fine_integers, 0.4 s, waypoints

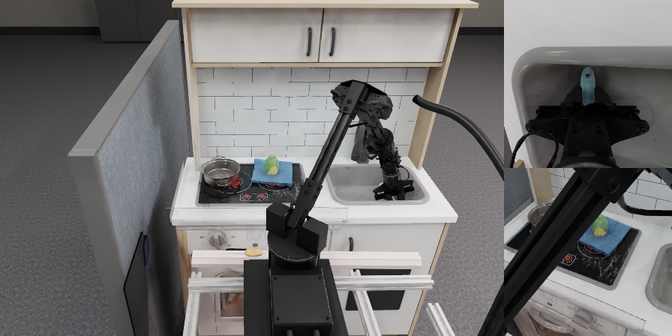R 299 -294 -38, 0 -31 -95, -2 95 -31, 17. Camera -529 77 576, 85 0 -53, 0 -100 1
29918,-29441,-3833,324,-30967,4875,1742

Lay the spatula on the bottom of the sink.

29912,-29538,-4501,321,-30963,4870,2891
